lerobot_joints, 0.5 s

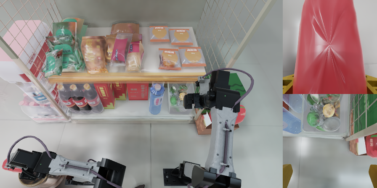R joints -13 75 93 -81 -6 -13, 275 -292 423, 47 1 -88, 3 -100 0, 93. L joints 80 37 30 -39 -4 -3, 28 476 262, 5 69 -72, 100 -8 -1, 56. Camera -97 -38 1048, 55 1 -83, 1 -100 -1
{"right_j1.pos": -12.9, "right_j2.pos": 74.9, "right_j3.pos": 93.1, "right_j4.pos": -80.6, "right_j5.pos": -6.4, "right_j6.pos": -12.5, "right_grip.pos": 99, "left_j1.pos": 79.9, "left_j2.pos": 37.2, "left_j3.pos": 29.6, "left_j4.pos": -38.6, "left_j5.pos": -3.7, "left_j6.pos": -3.4, "left_grip.pos": 60}

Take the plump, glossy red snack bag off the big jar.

{"right_j1.pos": -12.9, "right_j2.pos": 74.9, "right_j3.pos": 93.1, "right_j4.pos": -80.6, "right_j5.pos": -6.4, "right_j6.pos": -12.5, "right_grip.pos": 100, "left_j1.pos": 54.9, "left_j2.pos": 30.2, "left_j3.pos": 30.8, "left_j4.pos": -49.6, "left_j5.pos": -13.8, "left_j6.pos": -9.6, "left_grip.pos": 58}
